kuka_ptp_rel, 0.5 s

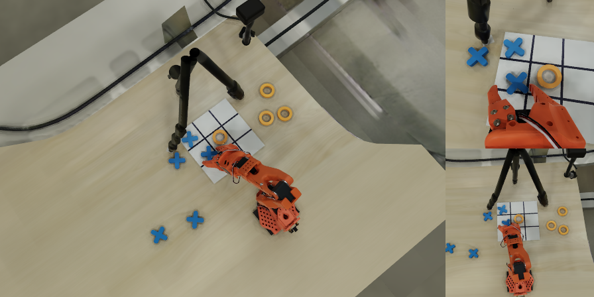R joints -8 -22 63 11 91, 211 37 32, 62 9 -78, 13 -99 -1, 45. Camera -36 199 1166, 21 -16 -96, -62 -78 0

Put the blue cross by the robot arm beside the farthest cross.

PTP_REL {A1 0.05, A2 0.86, A3 -0.88, A4 -0.05, A5 -0.04}
GRIP(46.4)
